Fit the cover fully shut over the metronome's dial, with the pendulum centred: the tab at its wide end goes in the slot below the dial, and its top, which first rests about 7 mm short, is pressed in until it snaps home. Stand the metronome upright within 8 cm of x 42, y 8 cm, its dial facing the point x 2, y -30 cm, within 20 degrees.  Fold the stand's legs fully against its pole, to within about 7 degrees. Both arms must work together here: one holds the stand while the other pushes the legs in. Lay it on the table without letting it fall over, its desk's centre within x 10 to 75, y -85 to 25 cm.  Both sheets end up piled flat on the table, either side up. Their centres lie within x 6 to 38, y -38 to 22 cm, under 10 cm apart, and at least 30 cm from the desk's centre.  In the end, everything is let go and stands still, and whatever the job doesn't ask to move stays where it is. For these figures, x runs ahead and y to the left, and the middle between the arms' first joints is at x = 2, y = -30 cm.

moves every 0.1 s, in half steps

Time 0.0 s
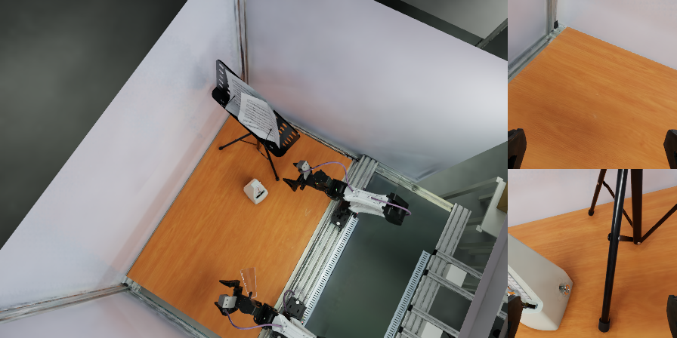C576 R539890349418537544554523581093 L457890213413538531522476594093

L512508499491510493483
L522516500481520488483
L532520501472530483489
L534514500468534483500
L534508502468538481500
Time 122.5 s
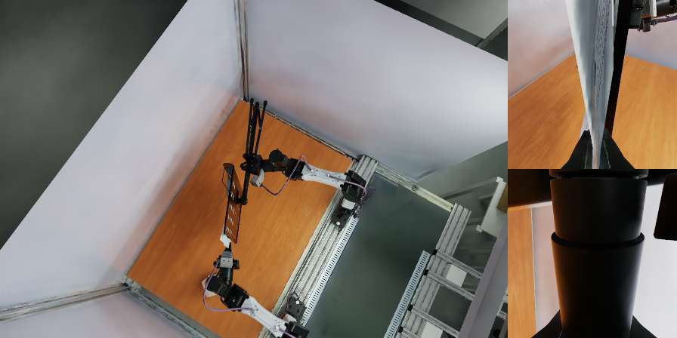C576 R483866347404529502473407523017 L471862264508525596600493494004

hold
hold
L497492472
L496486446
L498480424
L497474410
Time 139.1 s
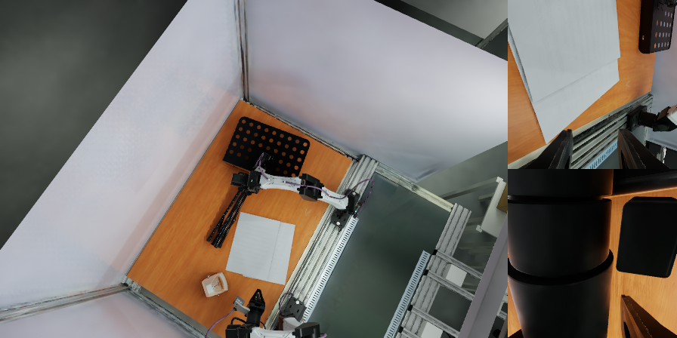C576 R493928342494598520587515453033 L500896212517557580525419553030

R486504497499496506500
R467494491497494514500
R452484485496494521500
R452484485496494521500
R456452478496494521500
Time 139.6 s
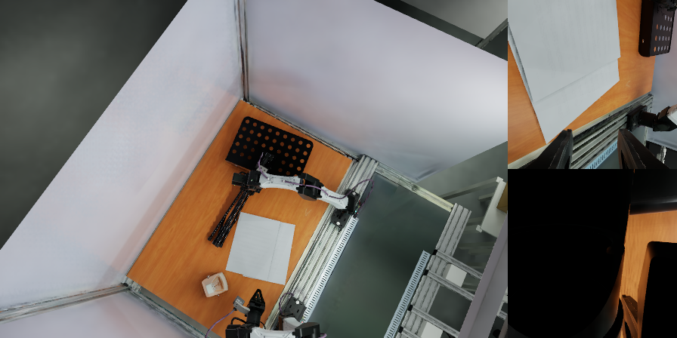C576 R496930343499598521587511452034 L500896212517558580525419553030

R461422476498494520500
R467392475498496520500
R479372474502498516500
R497358470504500520500
R513350467506500523500
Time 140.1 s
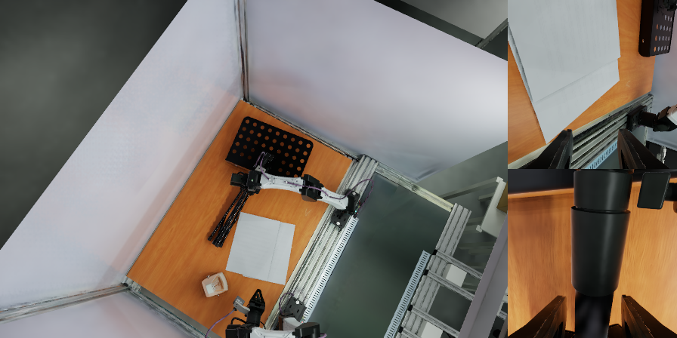C576 R494919339495598519588513455034 L500896212517558580525419553030

R548346455514502535500
R567342449521504546500
R546374463521504544500
R493402489518506542500
R459442510514508535500
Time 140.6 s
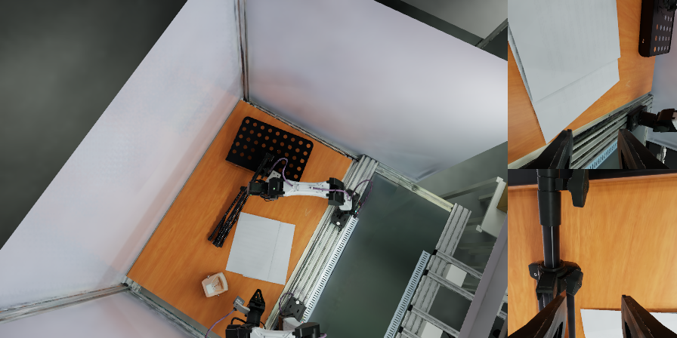C576 R507900329483596523588526459034 L500896212517558580525419553030

R464480518510510521500
R471484515508508517500
R475484515508508515500
R481486512505506512500
R487490507503506508500
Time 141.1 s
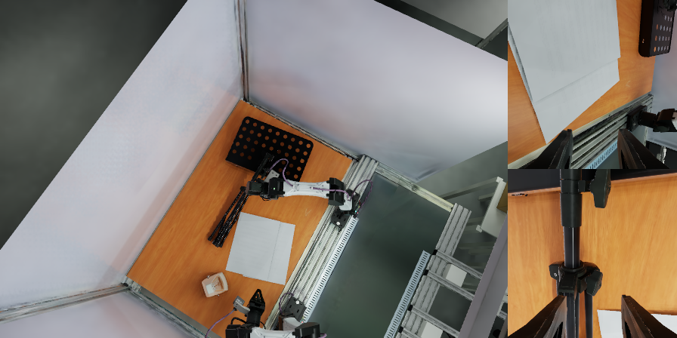C576 R504898331477594527584533457034 L500896212517558580525419553030

R492492505503504506500
R496492502
R498494500
R502496498
R502496498
R502496498
R502496498
R502496498
R502496498
R502496498
R502496498
R502496498
R502496498
R502496498
R502496500
hold
hold
hold
R502496498
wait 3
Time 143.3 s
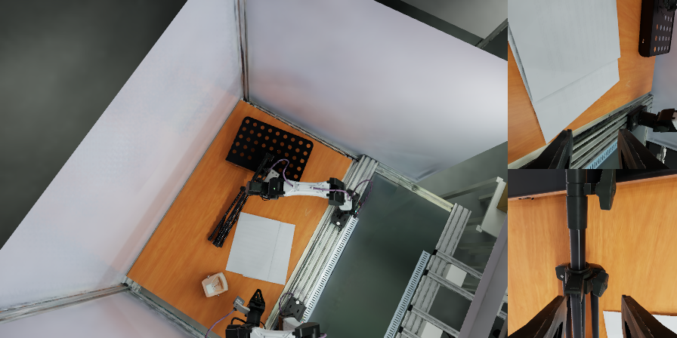C576 R503898331476593528583535456034 L500896212517558580525419553030

hold
hold
hold
hold
hold
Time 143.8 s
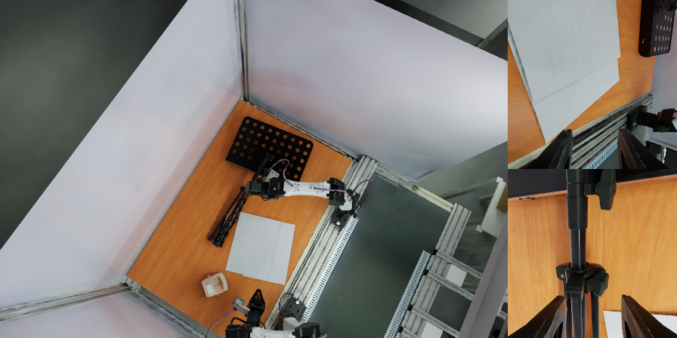C576 R503897331476593528583535456034 L500896212517558580525419553030

done
